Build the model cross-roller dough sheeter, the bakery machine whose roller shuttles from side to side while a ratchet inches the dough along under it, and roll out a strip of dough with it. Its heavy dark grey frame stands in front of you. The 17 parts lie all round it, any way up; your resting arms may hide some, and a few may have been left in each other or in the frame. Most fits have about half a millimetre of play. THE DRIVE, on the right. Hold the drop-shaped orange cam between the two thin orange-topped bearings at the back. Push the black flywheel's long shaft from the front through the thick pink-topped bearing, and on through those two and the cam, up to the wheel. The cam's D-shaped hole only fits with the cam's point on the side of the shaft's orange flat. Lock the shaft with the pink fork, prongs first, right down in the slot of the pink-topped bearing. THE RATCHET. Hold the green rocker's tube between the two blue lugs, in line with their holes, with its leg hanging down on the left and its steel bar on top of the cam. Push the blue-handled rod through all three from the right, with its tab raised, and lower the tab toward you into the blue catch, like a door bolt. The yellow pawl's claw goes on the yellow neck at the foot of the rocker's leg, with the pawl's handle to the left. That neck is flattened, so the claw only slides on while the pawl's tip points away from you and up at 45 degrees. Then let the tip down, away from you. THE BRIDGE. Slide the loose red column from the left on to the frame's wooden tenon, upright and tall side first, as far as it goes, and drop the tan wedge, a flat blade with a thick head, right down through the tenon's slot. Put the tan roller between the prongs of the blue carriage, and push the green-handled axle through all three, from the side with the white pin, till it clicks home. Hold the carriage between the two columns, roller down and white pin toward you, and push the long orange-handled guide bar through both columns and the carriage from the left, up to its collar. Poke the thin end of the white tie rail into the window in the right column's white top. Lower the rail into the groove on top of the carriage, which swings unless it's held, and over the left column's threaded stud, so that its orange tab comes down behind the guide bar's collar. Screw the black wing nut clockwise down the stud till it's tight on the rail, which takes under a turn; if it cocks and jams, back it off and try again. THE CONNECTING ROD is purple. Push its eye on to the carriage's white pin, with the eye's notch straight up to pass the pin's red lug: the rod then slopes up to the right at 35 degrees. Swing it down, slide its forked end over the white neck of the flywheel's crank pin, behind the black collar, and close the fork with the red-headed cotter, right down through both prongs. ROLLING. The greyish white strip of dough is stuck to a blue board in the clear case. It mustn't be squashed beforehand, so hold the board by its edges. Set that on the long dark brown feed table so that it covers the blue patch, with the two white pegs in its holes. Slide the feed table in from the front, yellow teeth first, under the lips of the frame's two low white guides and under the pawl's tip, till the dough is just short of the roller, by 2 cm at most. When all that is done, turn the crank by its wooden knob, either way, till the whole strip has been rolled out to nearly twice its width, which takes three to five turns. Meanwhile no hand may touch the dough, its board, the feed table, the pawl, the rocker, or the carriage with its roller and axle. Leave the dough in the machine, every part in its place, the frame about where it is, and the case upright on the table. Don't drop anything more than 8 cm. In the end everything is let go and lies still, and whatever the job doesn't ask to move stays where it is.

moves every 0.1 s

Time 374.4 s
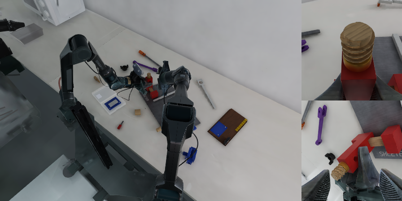C554 R513693419461573555495559419059 L504713432577549541547499412024

hold
hold
L501500497
L502500494500502500490
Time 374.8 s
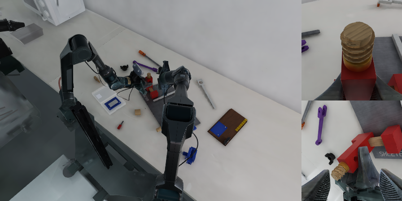C554 R513693419461573555495559419059 L504713432577548541547499412024

L502500496
L502500497500500500490
L502500498
L502500499
L502499498
L501499498
L501499497
L500500497
L501500497
L501501498
L503500495
L504500492
L504500492
L505500489
L506500487
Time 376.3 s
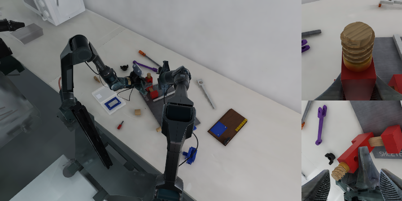C554 R513693419461573555495559419059 L504713432577548543549499413024

L508500484500503500490
L508500485499503500490
L508500485499504500490
L508500485499504500490
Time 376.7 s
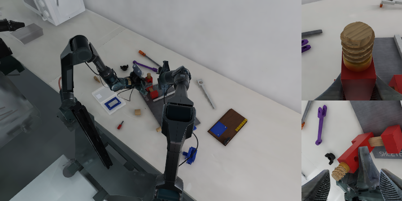C554 R513693419461573555495559419059 L504713432576548543550499413024

L507500485499504500490
L507500485499504500490
L508500485499504500490
L508500485499504500490
L507500486499504500490
L507500486499504500490
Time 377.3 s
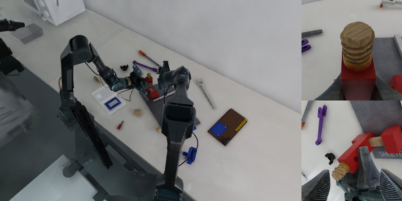C554 R513693419461573555495559419059 L504713432576548544550500413024

L507500486499504500490
L507500486499504500490
L507500486499504500490
L507500486499504500490
L507500486499504500490
L506500488499504500490
L505500491499504500490
L504500493499503500490
L502500495499503500490
L501500497
L501500499
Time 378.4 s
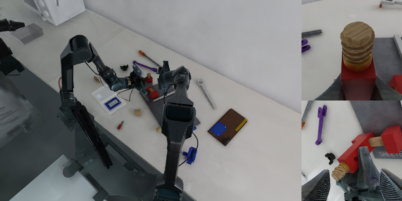C554 R513693419461573555495559419059 L504713432577548543549499413024

L500500501
L498500504
L498500503
L498500503
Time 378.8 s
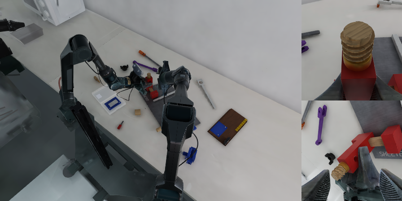C554 R513693419461573555495559419059 L504713432578548541547499412024

L498500503
L498500503
L498500503
L498500503
L498500503
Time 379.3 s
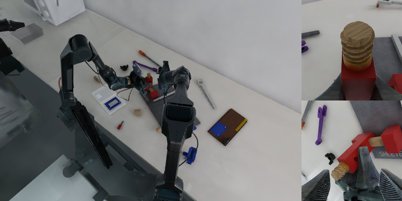C554 R513693419461573555495559419059 L504713432578548540547499412024

L499501502
L499500502
L501499498
L502499494500501500490
L502499496
L502500497500500500490
L502500497
L502500498500499500490
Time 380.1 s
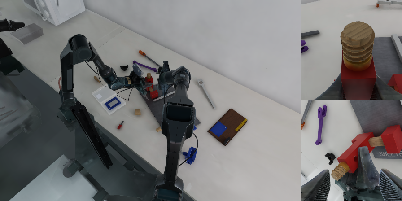C554 R513693419461573555495559419059 L504713432578548540547499412024

L501499498
L501499497
L501500497
L500500497
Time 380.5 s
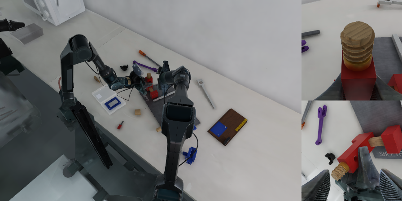C554 R513693419461573555495559419059 L504713432578548541547499412024

L501500497
L501501497
L502500494
L504500492
L504500492
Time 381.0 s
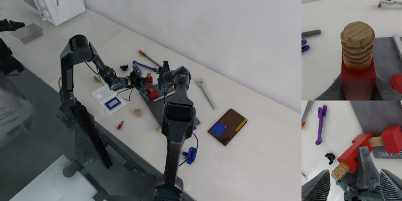C554 R513693419461573555495559419059 L504713432577548542549499413024

L505500489500502500490
L506499487
L507499485500504500490
L508499484500504500490
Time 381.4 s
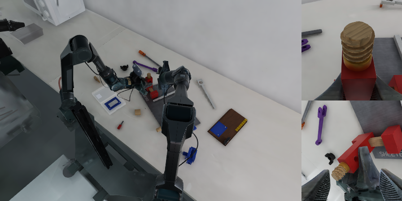C554 R513693419461573555495559419059 L504713432576548543550499413024

L508499485500504499490
L508499485500504499490
L508499485500505499490
L507499485500505499490
L507499485500505499490
L508499485500505499490
L508499485500504499490
L508499485500504499490
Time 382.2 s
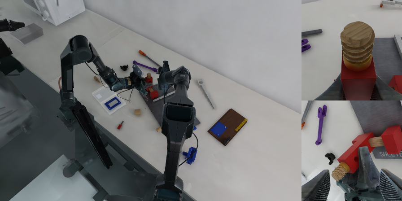C554 R513693419461573555495559419059 L504713431576548544550499414024

L508499485500505499490
L508499485500505499490
L508499485500505499490
L507499485500505499490
L508499485500505499490
L506499488500504499490
L505499490500504499490
L504499492500504499490
L503500495500504499490
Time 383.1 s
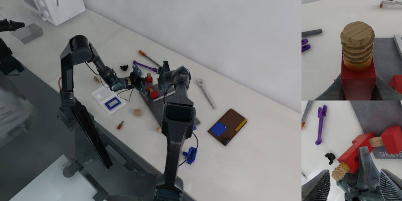C554 R513693419461573555495559419059 L504713431576548543550499413024

L502500497500503499490
L501500499
L500500501
L499500503
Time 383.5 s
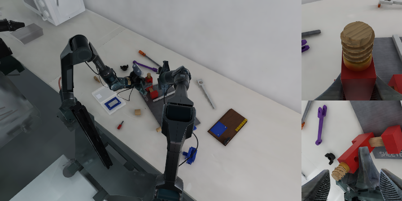C554 R513693419461573555495559419059 L504713431577548542548499412024

L499500503
L499500502
hold
hold
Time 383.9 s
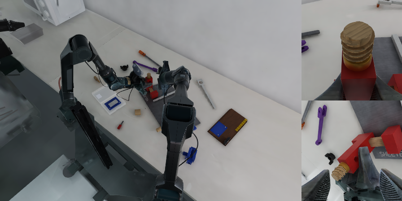C554 R513693419461573555495559419059 L504713431578548541547499412024

hold
L501500498
L503500495500501500490
L502500497
L502500497500500500490
L502499498
L501499498
L501499497
L501499497
L501500497
L501500497
L502500495
L504500493
L505500490
L507500488
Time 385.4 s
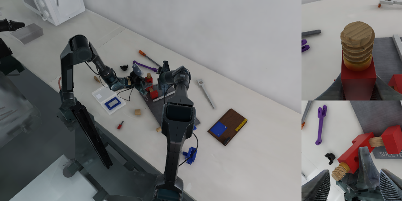C554 R513693419461573555495559419059 L504713431577548543549499413024

L508500486500503499490
L509500485500504499490
L508500485500504499490
L508500485500504499490
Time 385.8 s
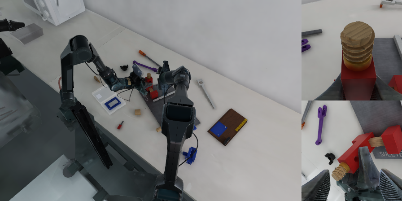C554 R513693419461573555495559419059 L504713431576548544550499413024

L508500485500504499490
L508500485500505499490
L508500485500505499490
L508500485500505499490
L508500485500505499490
L508500485500505499490
L508500485500505500490
L508500485500505499490
L508500485500505499490
L508500485500505499490
L508500485500505500490
L507500489500504500490
L505500491500504500490
L504500494500504500490
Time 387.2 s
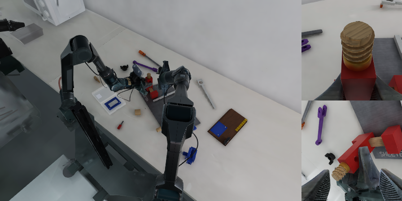C554 R513693419461573555495559419059 L504713431576548544550499414024

L502500497500504500490
L501501500500503500490
L500501502
L499501503
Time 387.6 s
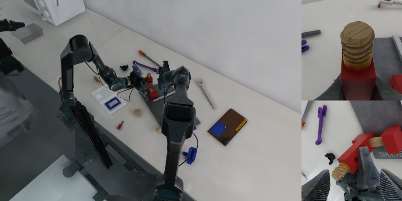C554 R513693419461573555495559419059 L504713431578548542548499412024

L498500504
L499501502
L501501499500501500490
L502500497
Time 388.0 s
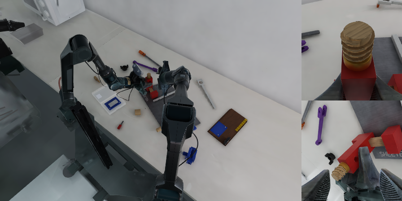C554 R513693419461573555495559419059 L504713431578548541547499412024

L502500497500501500490
L503501496
L504501494
L505501492
L506501490
L507500488
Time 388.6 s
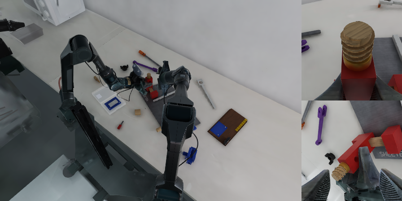C554 R513693419461573555495559419059 L504713431577548542549499413024

L507500487500503500490
L507501487500504500490
L507501488500504500490
L507500488500504500490
L507501488500504500490
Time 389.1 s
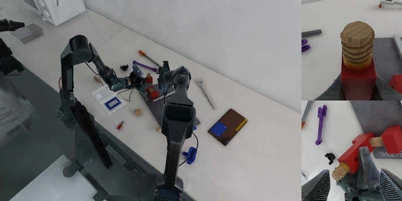C554 R513693419461573555495559419059 L504713431577548543549499413024

L507501488500504500490
L507500488500504500490
L507500488500505500490
L507500488500505500490
L507501488500505500490
L507501488500505500490
L507500488500504500490
L507500488500504500490
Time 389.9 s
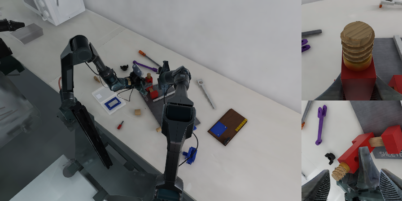C554 R513693419461573555495559419059 L504713431577548543550499413024

L507501488500505500490
L505501491500504500514
L504501494500503500514
L503501496500502500512
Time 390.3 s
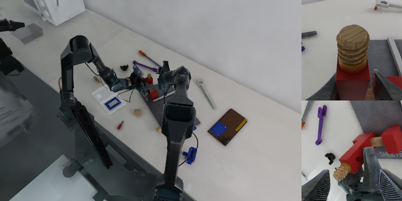C554 R513693419461573555495559419059 L505712429578547541548496413036

L497503505502500502500
L496503508502499503500
L496504507502499503500
L495505507502499504500
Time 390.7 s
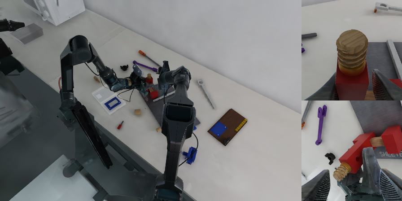C554 R513693419461573555495559419059 L505711430579546541548496413037

L495506507502499504500
L495506506502500504500
L495507506502500504500
L495507506502500504500
L496507505502500504500
L497506503501500504500
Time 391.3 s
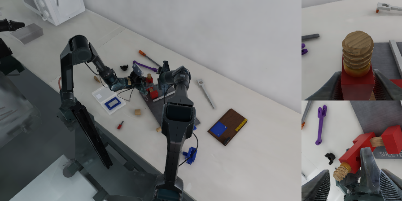C554 R513693419461573555495559419059 L505711431578546542549497413037

L498506501500500503500
L499505500
L500503500
hold
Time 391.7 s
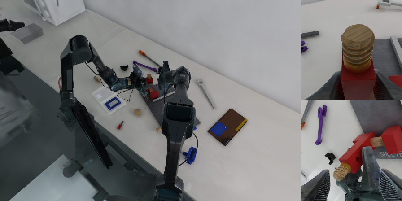C554 R513693419461573555495559419059 L504713431578547542548498412037

hold
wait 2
L490494495
L481489490
L482490491
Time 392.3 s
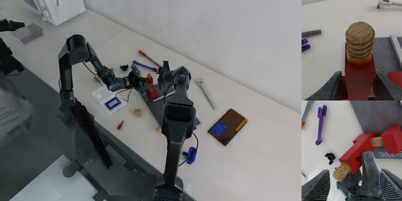C554 R513693419461573555495559419059 L501711430577547542549498413037

L481490491499499500500
L481490490498499500500
L481490488
L487494491
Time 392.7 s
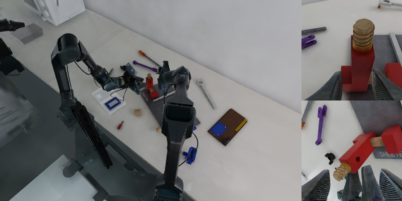C554 R513693419461573555495559419059 L496708428576548543550497414037

L488498495494497500500
L489500499490494500500
L488502500488492500500
L489502501491493500500
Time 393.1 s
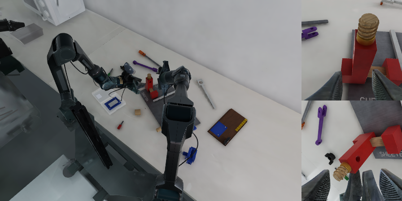C554 R513693419461573555495559419059 L493708427574552542554491416037

L491502502491493500500
L491503504490493500500
L491503505489492500500
L493502505490492499500
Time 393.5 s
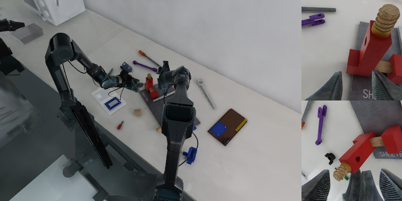C554 R513693419461573555495559419059 L490710428570558542561484422037

L497499503494495498500
L499497502497497498500
L500496501
L501496501
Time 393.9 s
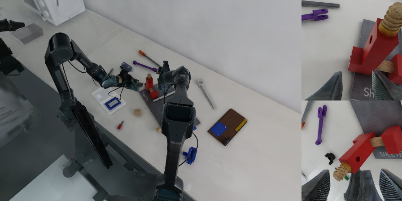C554 R513693419461573555495559419059 L490711429569559542563481425037

L501496501
L501496501
L500496500
L500497500
hold
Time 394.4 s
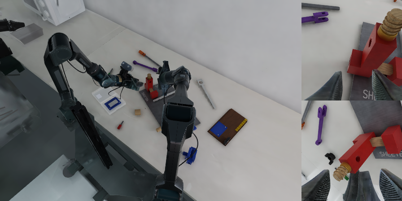C554 R513693419461573555495559419059 L490710429569558543563480425037

hold
hold
L497503503493495500485
L495506507487490500485
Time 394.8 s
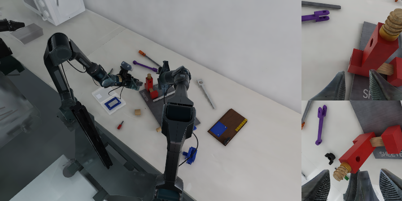C554 R513693419461573555495559419059 L489710429568560543565477428026

L493507510482487501492
L493508511480486501500
L494508511480485501500
L495507510481486501500
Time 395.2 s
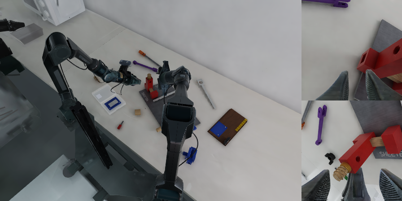C554 R513693419461573555495559419059 L487712433560569540577463447022

L496506510481486502500
L497506510481486502500
L498506510481486503500
L498506510481486504500
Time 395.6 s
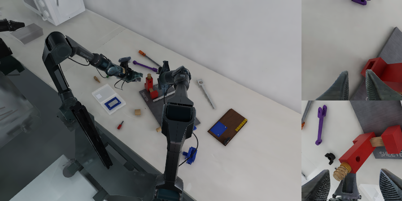C554 R513693419461573555495559419059 L487713437553577535584455470022

L498507509481487505500
L498508509480487505500
L500508508479487505500
L502507507479487505500
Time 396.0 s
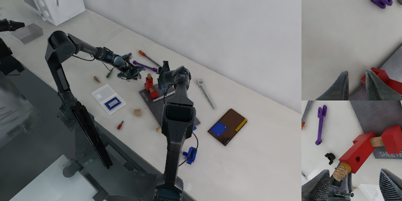C554 R513693419461573555495559419059 L487713441545586525589455495022

L502506506479488506500
L502506506479488507500
L503506505479488508500
L504506504479488509500
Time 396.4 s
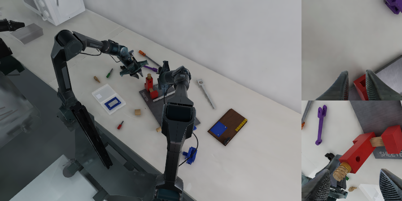C554 R513693419461573555495559419059 L490713444538592511590461519022

L504506502479489509500
L505506501479490510500
L506508498479491510500
L507508497478491511500
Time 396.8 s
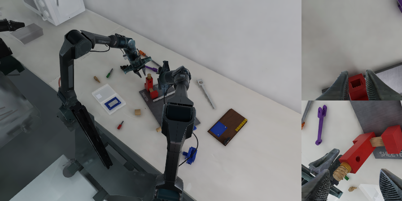C554 R513693419461573555495559419059 L493713446529595495589474537022

L507511493478492511500
L508513489477493512500
L506516487481495510500
L503517487486497508500
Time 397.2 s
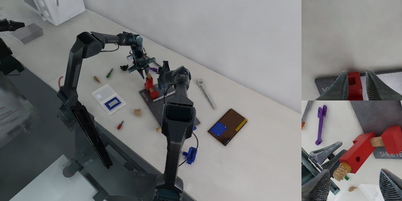C554 R513693419461573555495559419059 L496717444521595477588492548022

L501516488490498506500
L500512490493499504500
L500511491495500503500
L501511492497501502500
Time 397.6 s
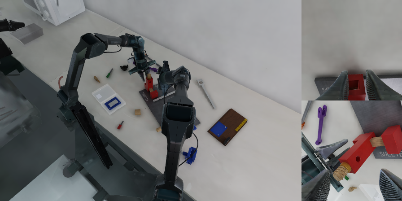C554 R513693419461573555495559419059 L497720443518594472587498550022

L501512493
L501513493
L502512493
L501510494
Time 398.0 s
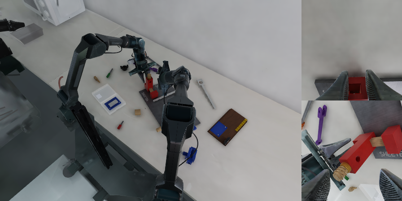C554 R513693419461573555495559419059 L497721442517594471587500550022

L501508494
L500507494
L500507494
L500507494
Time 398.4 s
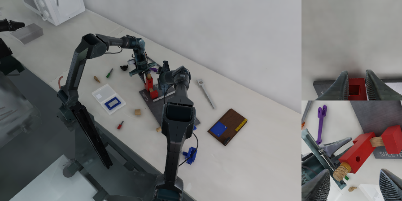C554 R513693419461573555495559419059 L497722442517594471587500550022

L500506496
L500504498
hold
hold
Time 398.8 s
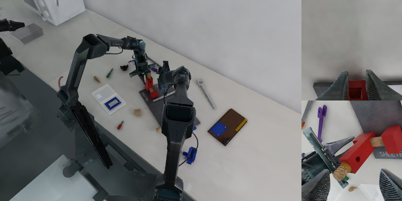C554 R513693419461573555495559419059 L497723441517594470587500549022

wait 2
L500500497
L501501495
L503501492
L505499491
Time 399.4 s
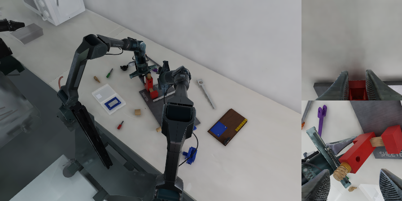C554 R513693419461573555495559419059 L497725439516594470587501549022

L506498491
L506497490
L507496490
L508495489
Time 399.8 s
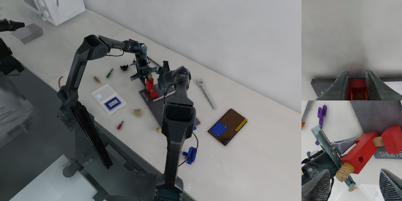C554 R513693419461573555495559419059 L499725435515594470588501548022

L508494489
L507494491
L505494493
L505495494
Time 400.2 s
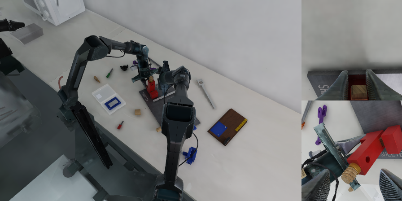C554 R513693419461573555495559419059 L500725432515594470588501548022

L504495494
L505495494
L505494494
L504495496
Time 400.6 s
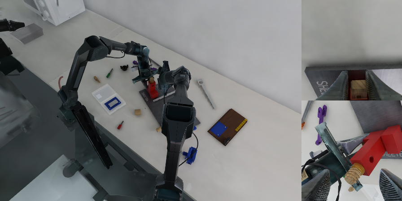C554 R513693419461573555495559419059 L501725431516594470588501548022

L503495497
L502495499
L501495500
L501495500
L501495500
